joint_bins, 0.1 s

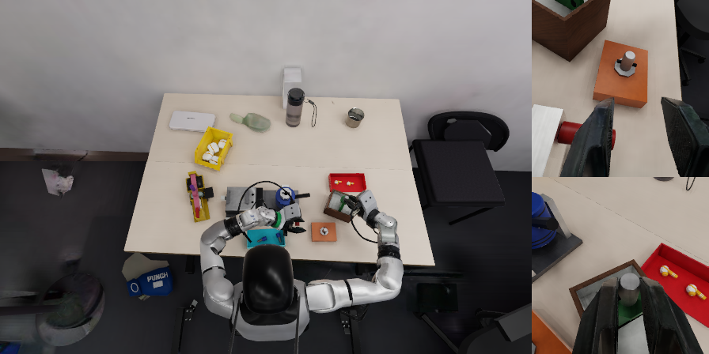R joints -18 -90 19 20 76 0 49, 323 -299 136, 74 52 -43, 58 -82 0, 16. L joints -78 28 -56 0 -68 45 -22, 235 -130 104, -10 -86 -50, -97 -3 24, 33. Camera 2 0 1058, 41 0 -91, -4 -100 -2

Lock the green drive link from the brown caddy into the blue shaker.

126 127 127 128 127 126 128 0 142 137 134 123 126 117 121 107
